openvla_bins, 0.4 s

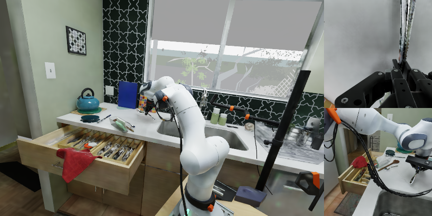R -155 56 1272, -34 84 44, -60 17 -78, 10. Camera 484, 11 -96 -27

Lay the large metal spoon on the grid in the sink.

163 136 117 128 127 128 0
